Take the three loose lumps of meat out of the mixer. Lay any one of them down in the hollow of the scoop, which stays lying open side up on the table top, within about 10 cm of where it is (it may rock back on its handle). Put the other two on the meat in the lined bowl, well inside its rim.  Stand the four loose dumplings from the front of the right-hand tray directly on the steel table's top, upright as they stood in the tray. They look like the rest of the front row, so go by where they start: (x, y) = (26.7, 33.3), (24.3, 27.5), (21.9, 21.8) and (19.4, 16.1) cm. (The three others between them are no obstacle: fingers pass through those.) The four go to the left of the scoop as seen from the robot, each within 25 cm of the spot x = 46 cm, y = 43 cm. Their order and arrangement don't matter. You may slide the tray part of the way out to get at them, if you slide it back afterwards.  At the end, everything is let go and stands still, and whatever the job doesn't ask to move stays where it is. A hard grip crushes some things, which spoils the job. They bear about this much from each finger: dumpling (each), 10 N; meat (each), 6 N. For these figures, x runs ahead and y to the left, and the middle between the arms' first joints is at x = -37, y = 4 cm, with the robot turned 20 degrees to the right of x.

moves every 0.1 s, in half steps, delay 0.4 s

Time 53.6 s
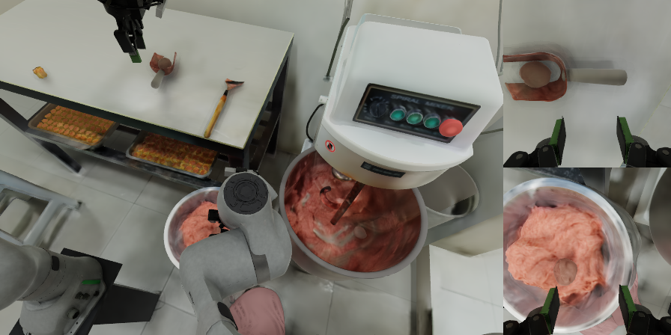C558 R488668308490597521599511498068e545553201 L418607410495600500502500400059e380534297

R550492500504520505500 L474528411
R560492502505522506500 L474536404
R543494502505518506500 L481528421
R544496500505518506500 L479532420503502502500
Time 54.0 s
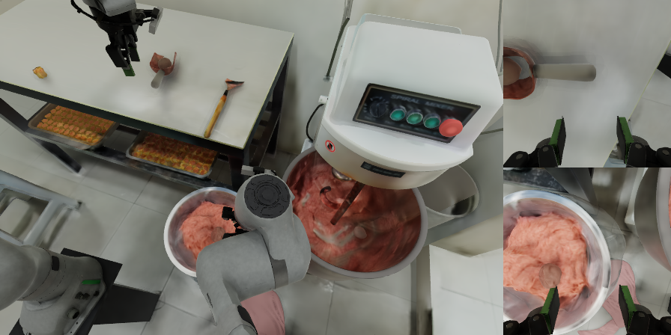C558 R497666309492597524599511490068e548551198 L416609399494600501501501400059e376531286

R547500500505520506500 L479536417
R556500502505524506500 L479546410
R542500501505520506500 L482536427
R543502499505520506500 L482540427
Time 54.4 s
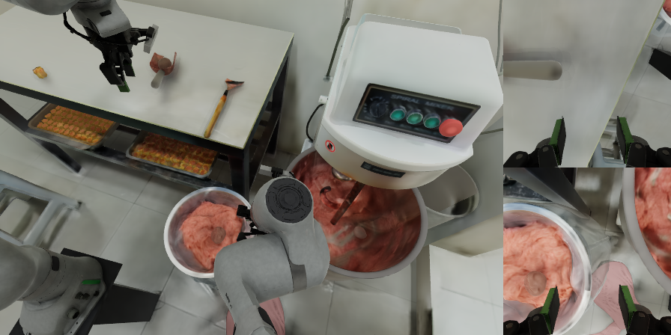C558 R507665309493596526598511482068e551549196 L413614388492600501500501400059e373529277

R544506500507520508500 L482544427
R554508500508524506500 L482554420506500499500
R542506501506518505500e500506483 L486542435
R542508501505520504500 L487546433506498499479
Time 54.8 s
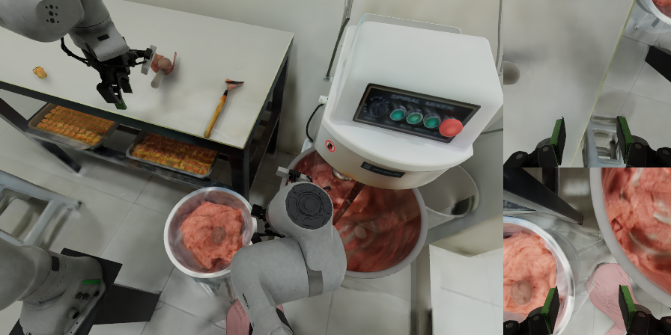C558 R516666308496596528596512474068e553548194 L411620378491600501500501400059e370529269

R545512503508522503500 L487552433504498498479
R555516503508524503500 L487562431504496498479
R542510504509518502500 L490548443504498498494
R543516502507518500500 L492552444504496498500
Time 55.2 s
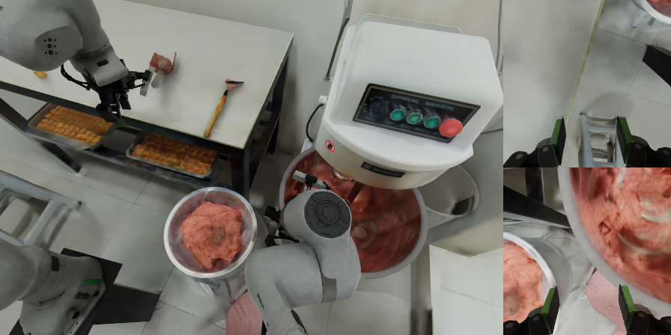C558 R524668308497596529593513466068e554548193 L409628369490600502500502400059e367530263

R543520502507520500500 L493556445505496496500
R550526502508524499500 L494566441505494496500
R539522504508520499500 L494550451502496497500
R541526508507520498500 L494554454504494495500
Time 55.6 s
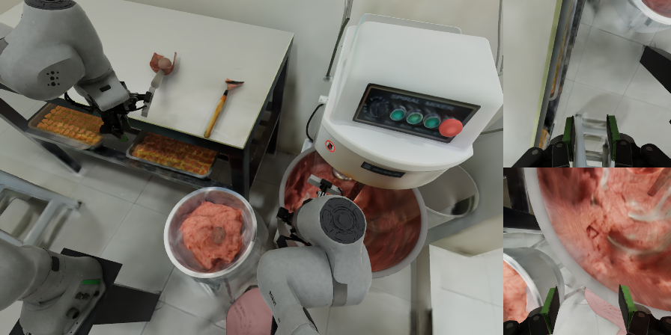C558 R532671307500595530590513459068e554548192 L408637361490599502501502400038e365530258

R546530512507520498500 L498558456504492495500
R555536513507522498500 L500572453505490494500
R542528514507518498500 L500556460502492494500
R543532512505516496500 L503562465502488494500
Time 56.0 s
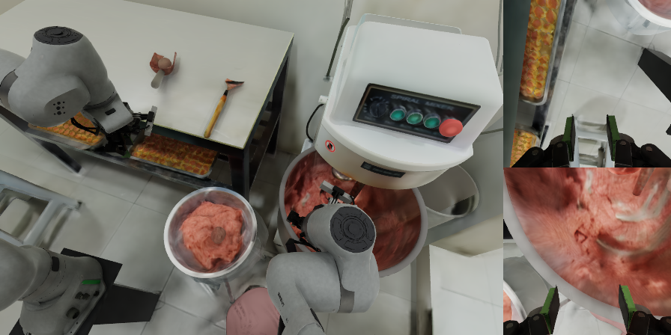C558 R540675305503595530587513452068e553548192 L407647355490599502504503400038e365531256

R543534512504516498500 L509568472502484491500
R550542512504518498500 L512584474502482491500
R540532512504514498500 L511570478499486492500
R540536512502512497500e463528527 L513580485497482490500
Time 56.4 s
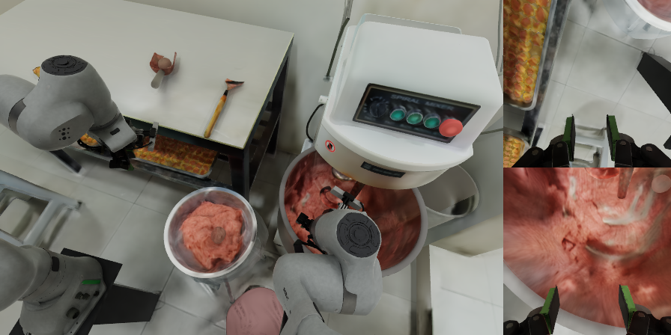C558 R546679304506595530583512446068e551549195 L407656350491599503507504400038e365531256

R542540514502512497500e459532529 L518586493497476490500
R549546514502514494500 L520598497498472489500
R541536518503510492500 L515580496497476490500
R547542524503510492500 L514584505496472489500
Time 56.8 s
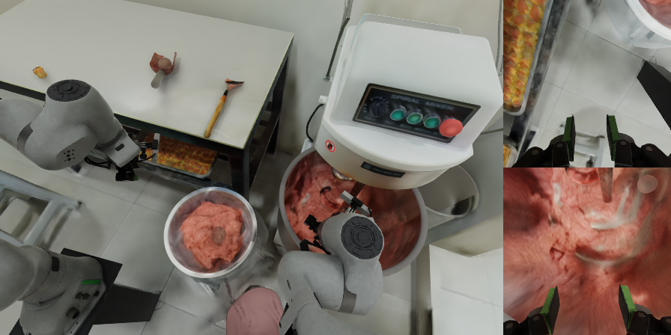C558 R554685304510595529578510439068e548550199 L407666346493600506514507401038e367530260

R551550528504510491500 L514586515497466488500
R552552531504510491500 L513582519499466487500
R561562535503512490500 L514586528499462487500
R566568539501512488500 L515586536501458486500
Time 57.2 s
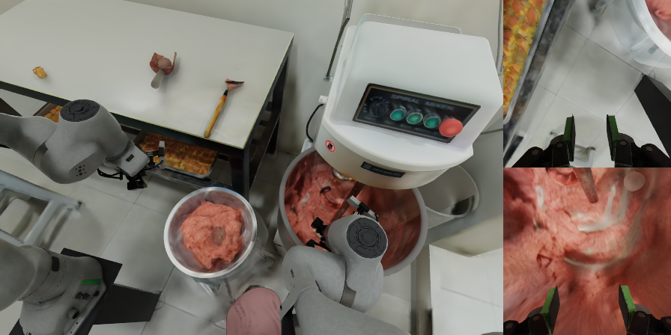C558 R560691302512596526574508434068e545552205 L410677346497600507524508403038e372529271

R559562538503508490500 L514572538499464487500
R562568538500508490500 L516568546499462487500
R563574539500506490500 L515564553501460488500
R555570536500506490500 L512554551503464490500
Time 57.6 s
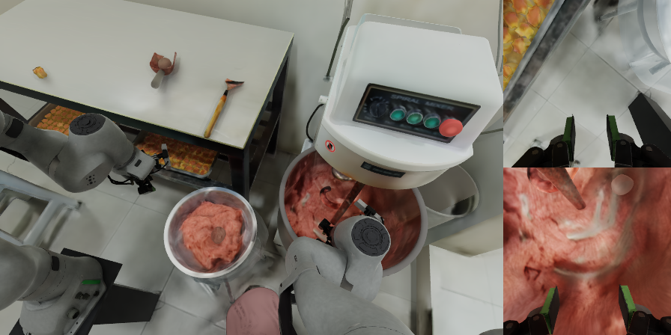C558 R568697303515596524571506430068e541556211 L412688347503600509540507408038e379531285

R562576538500504490500 L512552554503462490500
R565580540499504492500 L510550560504458488500
R558574536499502492500 L507544555504462491500
R565578540499502492500e452618549 L509544559504462491500
